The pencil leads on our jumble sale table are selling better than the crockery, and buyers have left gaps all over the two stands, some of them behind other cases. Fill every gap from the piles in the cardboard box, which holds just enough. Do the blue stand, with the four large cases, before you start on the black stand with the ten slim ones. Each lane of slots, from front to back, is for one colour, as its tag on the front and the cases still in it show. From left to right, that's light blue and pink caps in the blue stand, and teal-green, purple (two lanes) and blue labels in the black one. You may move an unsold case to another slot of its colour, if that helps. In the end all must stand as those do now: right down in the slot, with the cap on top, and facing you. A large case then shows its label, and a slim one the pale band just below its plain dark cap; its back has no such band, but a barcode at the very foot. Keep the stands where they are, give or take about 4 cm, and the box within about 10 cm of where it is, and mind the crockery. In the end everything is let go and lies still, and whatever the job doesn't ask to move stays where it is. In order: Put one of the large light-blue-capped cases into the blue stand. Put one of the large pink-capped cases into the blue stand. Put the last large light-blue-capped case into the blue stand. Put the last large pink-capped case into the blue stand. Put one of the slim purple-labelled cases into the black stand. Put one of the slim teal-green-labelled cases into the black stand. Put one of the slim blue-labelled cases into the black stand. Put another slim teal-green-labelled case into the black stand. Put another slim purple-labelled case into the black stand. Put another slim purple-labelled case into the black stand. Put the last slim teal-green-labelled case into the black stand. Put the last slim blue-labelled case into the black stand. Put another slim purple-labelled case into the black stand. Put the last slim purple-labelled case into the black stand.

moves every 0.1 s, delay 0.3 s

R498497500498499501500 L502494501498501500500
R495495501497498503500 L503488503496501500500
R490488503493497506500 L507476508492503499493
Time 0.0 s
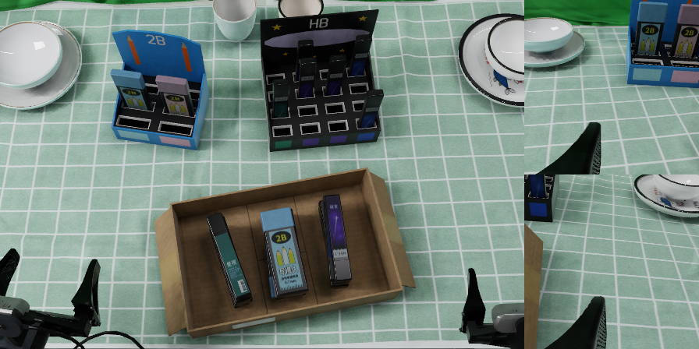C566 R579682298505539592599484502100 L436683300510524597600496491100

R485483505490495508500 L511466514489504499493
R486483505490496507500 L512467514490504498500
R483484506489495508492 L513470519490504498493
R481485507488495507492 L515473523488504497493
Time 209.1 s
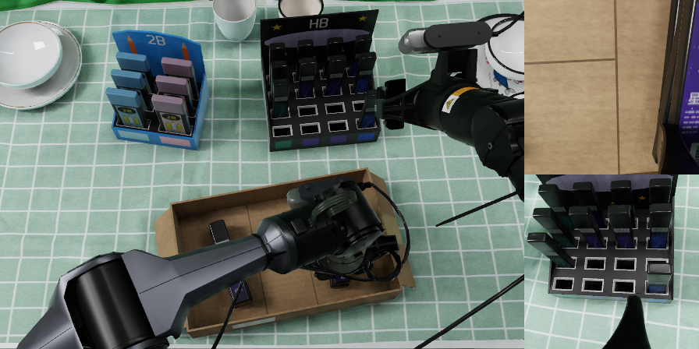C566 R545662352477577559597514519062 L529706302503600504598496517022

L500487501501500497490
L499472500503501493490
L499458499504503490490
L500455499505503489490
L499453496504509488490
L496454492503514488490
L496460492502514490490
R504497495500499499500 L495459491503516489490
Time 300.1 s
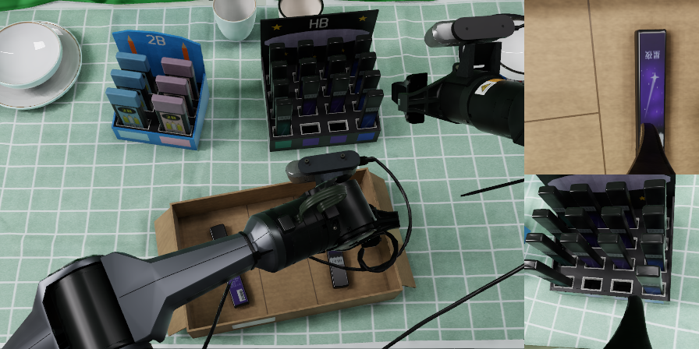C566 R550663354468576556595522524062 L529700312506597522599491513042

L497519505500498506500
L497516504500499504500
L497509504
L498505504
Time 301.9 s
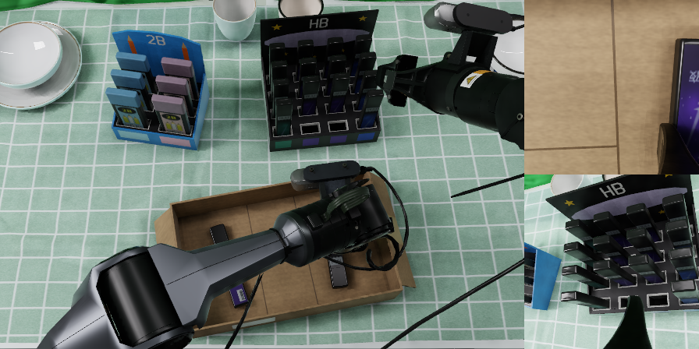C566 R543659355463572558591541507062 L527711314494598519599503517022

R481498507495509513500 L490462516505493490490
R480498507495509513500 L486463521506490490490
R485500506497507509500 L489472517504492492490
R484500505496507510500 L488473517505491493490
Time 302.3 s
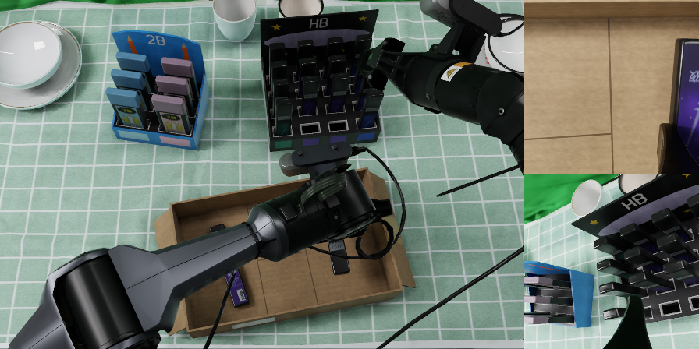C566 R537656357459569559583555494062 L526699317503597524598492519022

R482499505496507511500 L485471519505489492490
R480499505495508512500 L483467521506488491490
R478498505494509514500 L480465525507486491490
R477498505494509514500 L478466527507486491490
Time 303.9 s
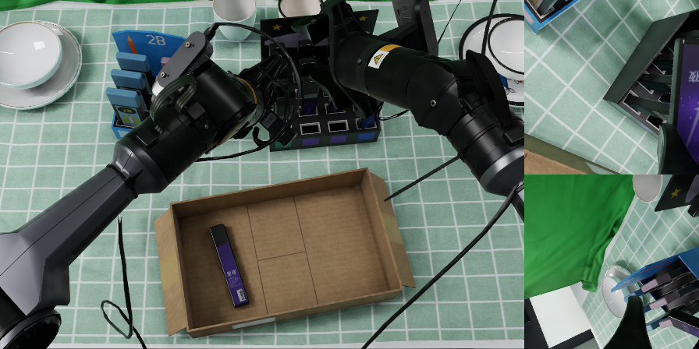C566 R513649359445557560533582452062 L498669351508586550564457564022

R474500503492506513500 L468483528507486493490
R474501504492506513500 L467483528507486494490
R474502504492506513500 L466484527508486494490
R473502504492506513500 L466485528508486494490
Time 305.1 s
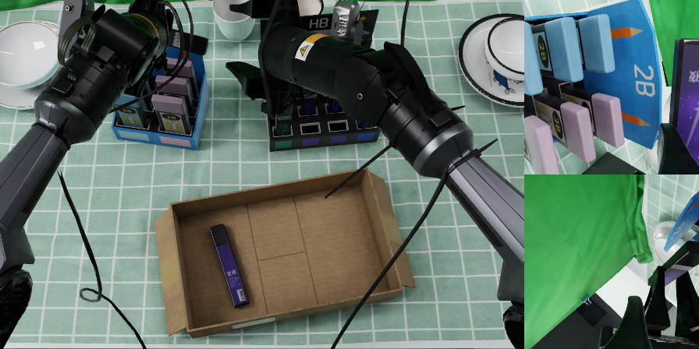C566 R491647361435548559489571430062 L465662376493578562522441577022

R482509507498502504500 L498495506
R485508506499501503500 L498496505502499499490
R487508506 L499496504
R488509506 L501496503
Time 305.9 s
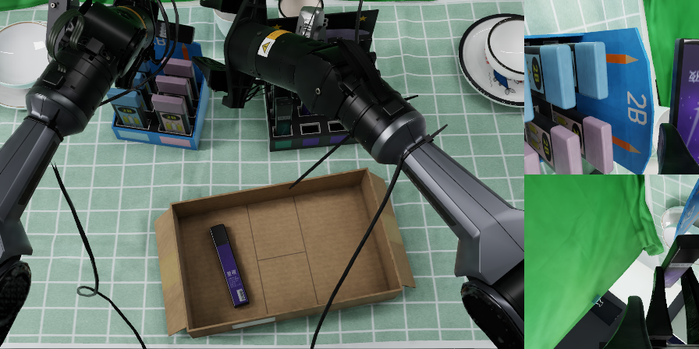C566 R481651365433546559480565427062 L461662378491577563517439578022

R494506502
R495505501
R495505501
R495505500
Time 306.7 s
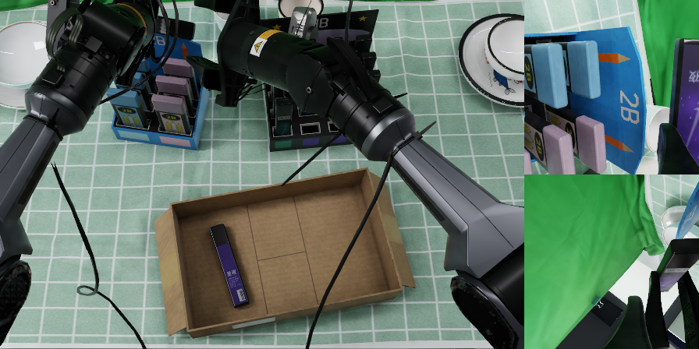C566 R479653366433546559480565427062 L462661379492577564517438577022

hold
hold
hold
hold
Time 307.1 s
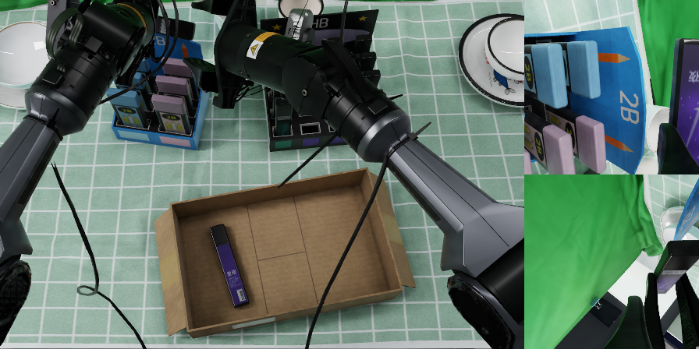C566 R478654366433546559480565427062 L462661379492576564517438577022

hold
R499502503500500500493
R497506507500500500493
R493514514500500499480
R490520520500500499484
R490519520500499499492
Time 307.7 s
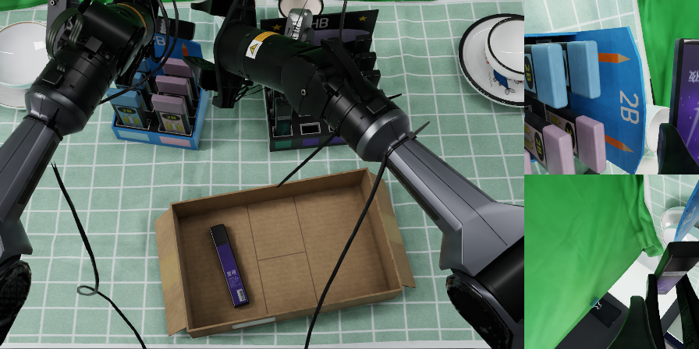C566 R478654367433546559480565427057 L462661379492576564517438577022

R492516517
R495510512
R497506509
R500503506
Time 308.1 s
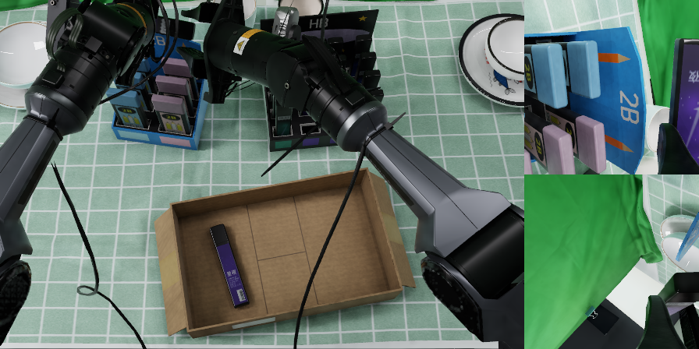C566 R474660372433546558482566427040 L462661379492576564517438577022

R502502503
R503502501
R503502501
R504502501
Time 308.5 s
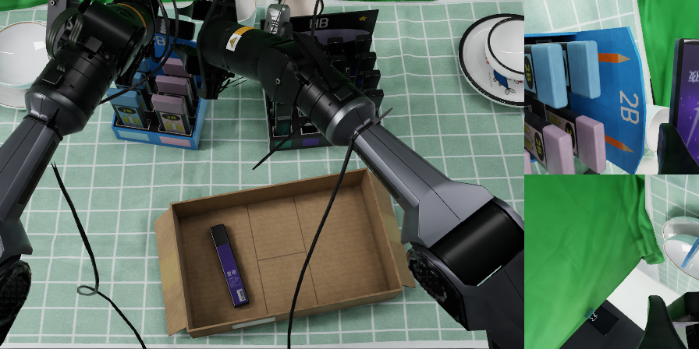C566 R472662374433546558482566427040 L462661379492576564517438577022

R504502501
R503502501499501499460
R502502500500500499460
R501501500500500500475
R501500500500500500478
R501501500500500499478
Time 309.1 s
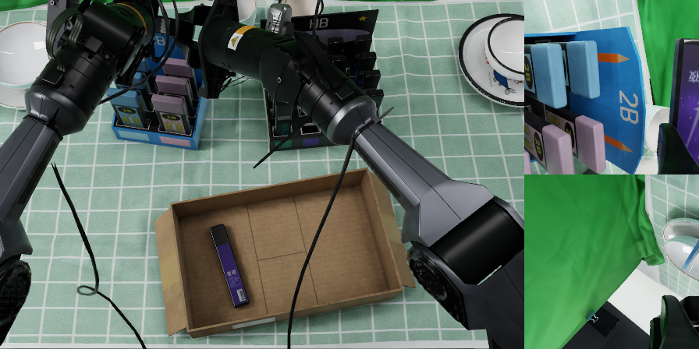C566 R472662375433546558481566427024 L462661379492576564517438576022

R501501500500500499478
hold
hold
L500501499500500500518
L500500499500500500518
L500500499500500500514
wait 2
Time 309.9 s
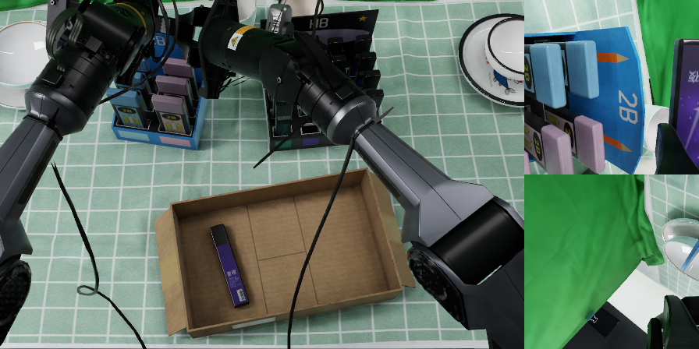C566 R473662375433547558482566427022 L462661379492576564517438576031

hold
L500496495
L500492492
R499496497502498498490 L500484479499502502500
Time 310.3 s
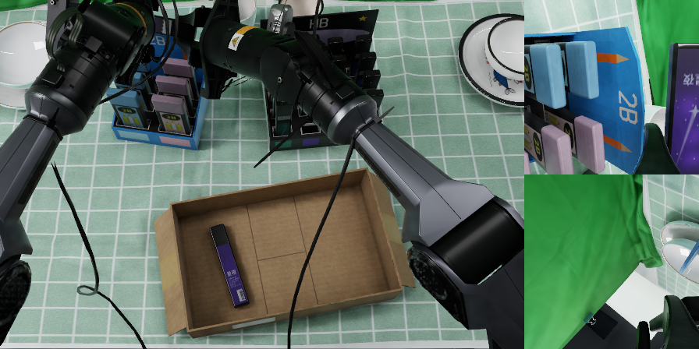C566 R473662375434547558482565427022 L462661379492576564517438576038

R500493494503496496490 L501479468498505503500
R500493494503496496490 L502483470498505503500
R500489490505494493490 L504491465496509505507
R500484487507493491490 L505499460494513507507
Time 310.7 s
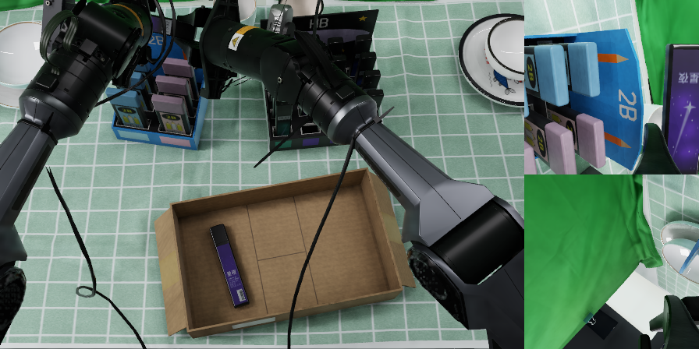C566 R473663375434547558483566427022 L461658376492576564518438576038

R500483487507494492490 L505503464494512507500
R501480484508492490490 L504503462494513507506
R501478480510490488490 L504505459494515508506
R501482482509490488490 L503505464495513506500
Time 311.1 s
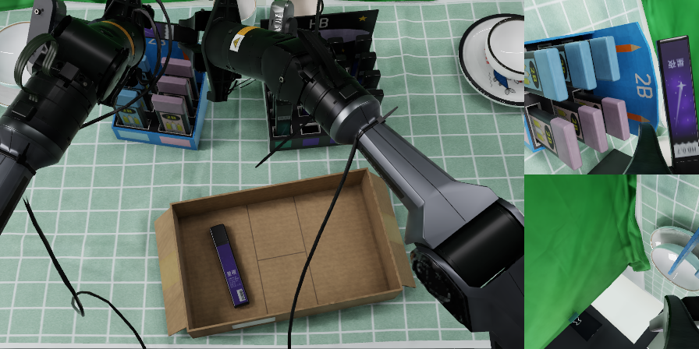C566 R474662373435551556492569428022 L462654366493577563530441575045

R503482481509490487490 L503506462495514507505
R505483480510490485490 L502507459495515507505
R505484483508491487490 L502506464495513506500
R507483483509491487490 L501508463495514506506
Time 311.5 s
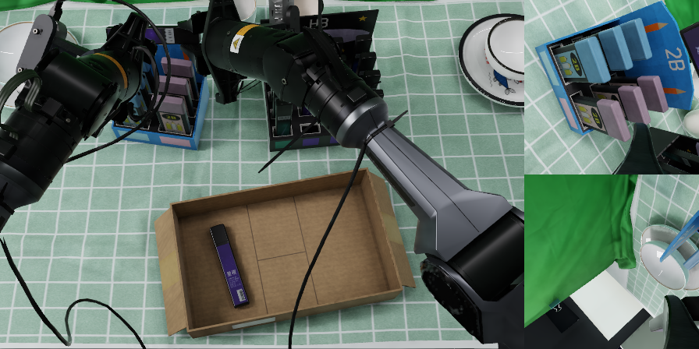C566 R475657369436554555506575434022 L462655354496580560545448572051

R509483482510490485490 L500510459495515507505
R507484484509491487490 L500510464495514506500
R509485484509491486490 L499511463495514506505
R512486483509491485490 L497513460495516506505
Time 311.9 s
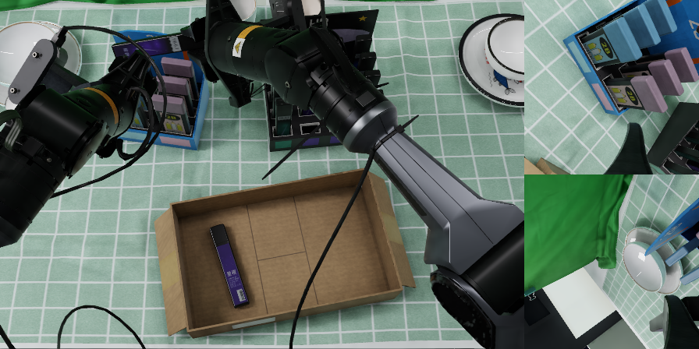C566 R478653364439559553523578441022 L462657342498582558560455566059

R511488485508492486490 L498512464496514506500
R513488485509492485490 L497514463495514506500
R514488485509492484490 L497516461495515506500
R513490487508493486490 L497514466496514505500
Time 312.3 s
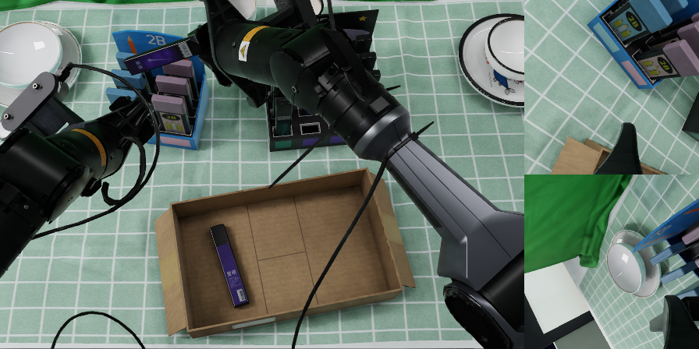C566 R482649360443563553540578451022 L460661330501584555573462556064

R515490487508492485490 L496516464496515506500
R517490487509492483490 L495518462496516506500
R515492488508493485490 L495517466496514505500
R518492488508492483490 L495518466495514505500
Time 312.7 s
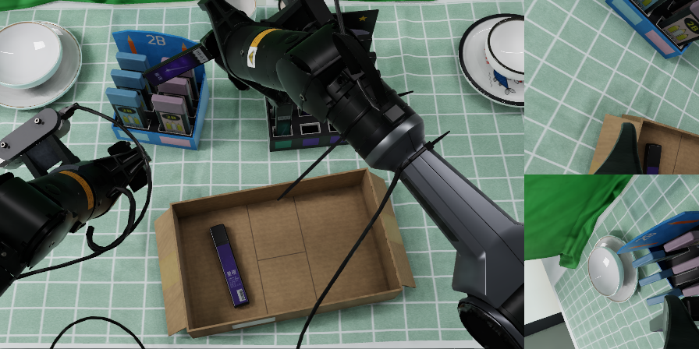C566 R487646357449567555555574461022 L458665319504586552584469545064

R522492488509491481490 L495519465495515505500
R526494488509491478490 L496517470496513505500
R528495488510490477490 L497514476497510504500
R529498490509490476490 L499508485497506501500
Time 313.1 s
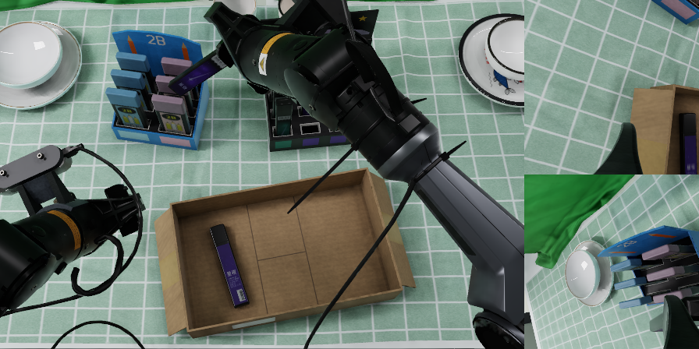C566 R492644354456570556569566471022 L456670308506587549592476532064

R528501492509490476490 L500504491498503500500
R528504493508490475490 L501502495
R527505494507490475490 L501502496
R527506494507489475490 L500502496
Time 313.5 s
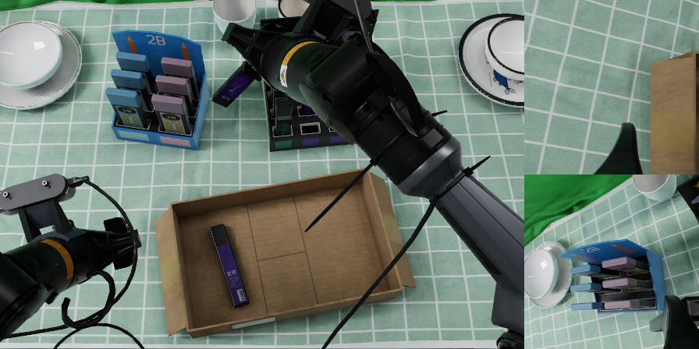C566 R502643352468574559586549484022 L454674302507588546596480522064

R527505495506489476490 L501502496
R527505500506489476490 L501502497
R526505506506489476490 L500501498
R517509520504492482490
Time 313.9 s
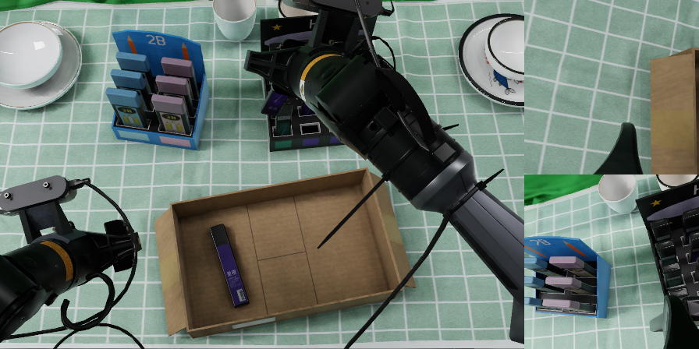C566 R511646351481576562597526497022 L454674301508588546596480521064

R511512532503495489490
R504512534502498495490
R499523525502498497490
R496531513
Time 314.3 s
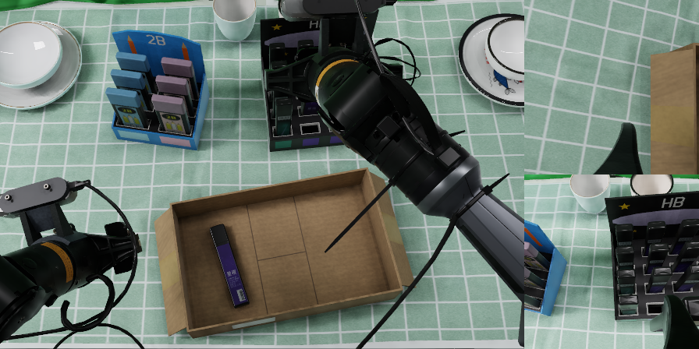C566 R517648353492576564600504508022 L455675301508589545596480521064

R495533506
R497533504
R497527504
R497523503
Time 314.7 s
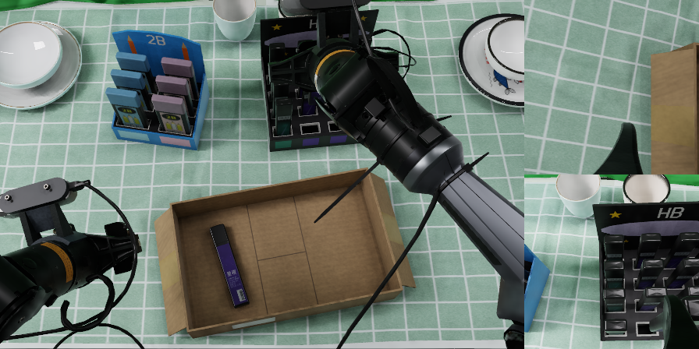C566 R518656360493576565599500510022 L454675301508589545596480521064

R497519503
R498516502
R498511502
R498509502
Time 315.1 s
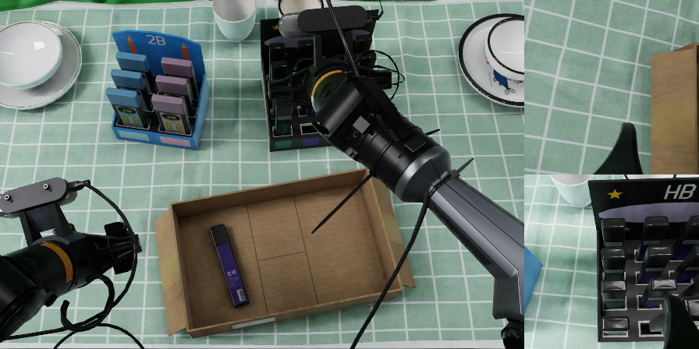C566 R518665360494576565599500510023 L454675301508589545596480522064

R498509502
R498511502
R498512501
R498511501
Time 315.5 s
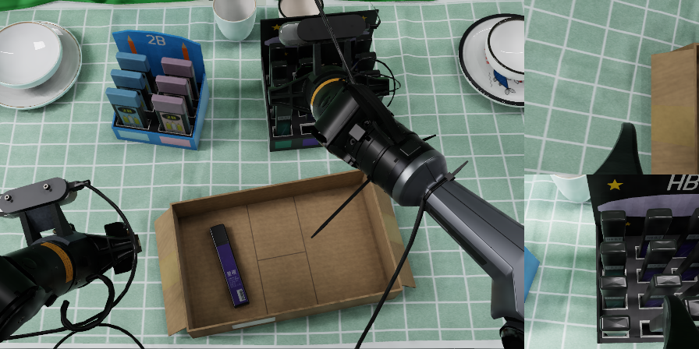C566 R518668360493576565599500510023 L454675301508589545596480521064

R498507501
R497504501
R497503501
R497502501
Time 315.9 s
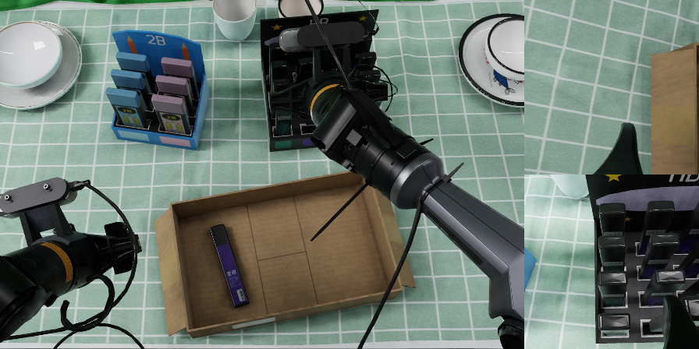C566 R518671360494575565600500510023 L454675301508589545596480521064

R497503501
R498502501
R498501500
hold
hold
